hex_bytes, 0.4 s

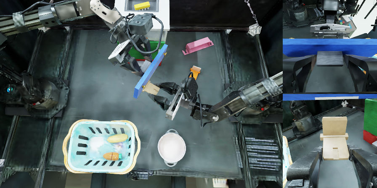R 38 573 220, -88 14 46, 48 18 86, 40. L 9 473 260, 61 63 -48, -47 -20 -86, 50. Camera 777, -1 94 34, 100 1 0

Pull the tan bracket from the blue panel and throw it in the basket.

77861A8759117177A7FFF8097FB7FC800800800E1A
